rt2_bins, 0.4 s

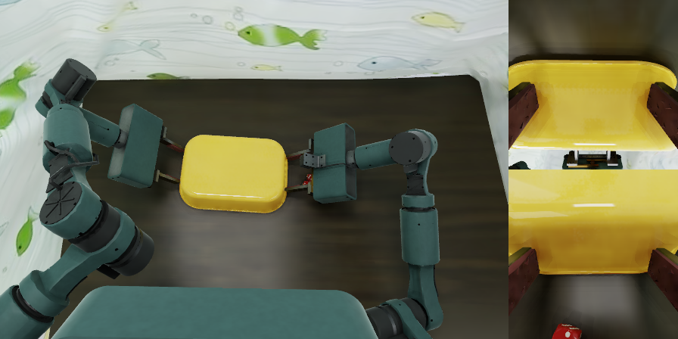R 434 -97 37, 2 75 -66, 100 -5 -3, 67. L 448 162 43, -6 -60 -80, 100 -5 -4, 67. Camera 173 -17 839, 32 1 -95, 2 -100 0

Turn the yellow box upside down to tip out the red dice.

0 128 128 126 128 128 128 59 128 128 126 128 128 128 59
